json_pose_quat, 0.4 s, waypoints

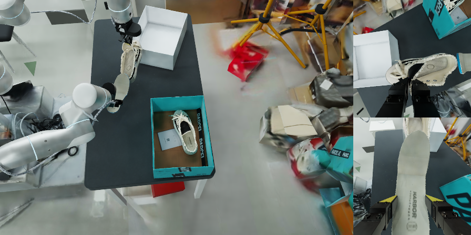R 665 -182 175, 12 44 -89, 97 -25 0, 56. L 753 108 299, 2 5 -100, -43 -90 -6, 7. Camera 937 -920 1392, 3 46 -89, 100 -7 0
{"right": {"position": [0.665, -0.182, 0.175], "rotation": [0.143, -0.769, -0.594, -0.188], "gripper": 0.056}, "left": {"position": [0.753, 0.108, 0.299], "rotation": [0.027, -0.974, 0.223, -0.007], "gripper": 0.007}}

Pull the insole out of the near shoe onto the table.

{"right": {"rotation": [0.144, -0.768, -0.595, -0.187], "gripper": 0.017}, "left": {"position": [0.754, 0.107, 0.301], "rotation": [0.024, -0.974, 0.224, -0.008], "gripper": 0.000}}
